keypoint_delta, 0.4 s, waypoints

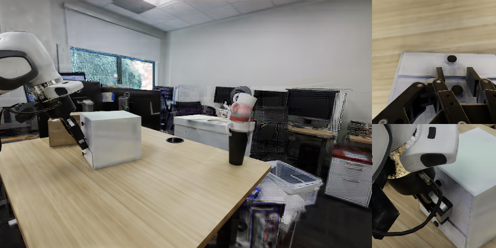R -342 209 582, 28 93 24, -66 0 75, 35. Camera 277, 1 21 98, 100 -5 0

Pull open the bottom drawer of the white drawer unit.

R496532498495500500503500495
